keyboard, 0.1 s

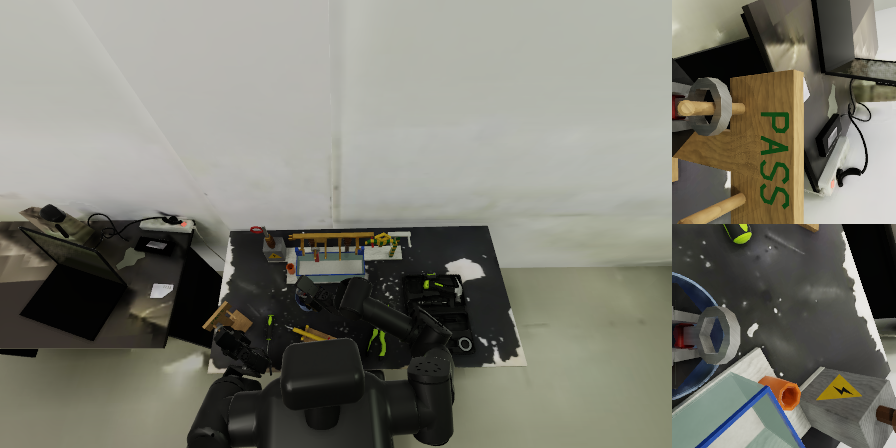R -124 1203 322, -56 76 34, 52 0 85, 19. L -411 1189 179, -71 50 50, 58 0 82, 19. Camera 1300, 0 89 47, 100 0 0

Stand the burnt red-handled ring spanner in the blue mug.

R> z12 L> z13
